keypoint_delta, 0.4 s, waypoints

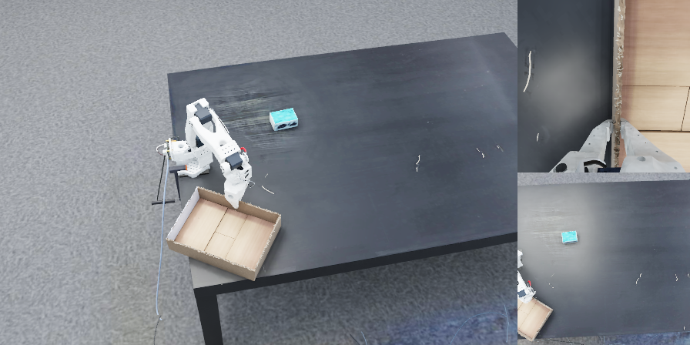R -48 1030 759, 1 100 3, -39 3 -92, 4. Camera 1066, 0 77 64, 100 0 0

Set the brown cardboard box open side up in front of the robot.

R504487500493499502496500511
